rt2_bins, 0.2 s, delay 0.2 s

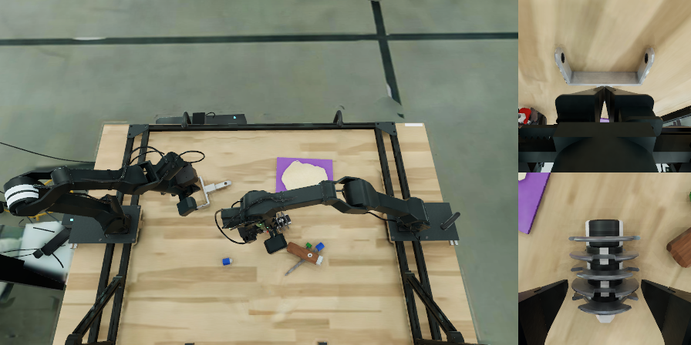R -6 -27 31, 8 -19 -98, -93 -36 -1, 77. L 118 219 45, 19 -55 -81, 94 34 0, 0. Camera -291 4 1042, 43 1 -91, -1 -100 -1

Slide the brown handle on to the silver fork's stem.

0 121 122 147 130 128 109 36 128 128 128 128 128 128 255
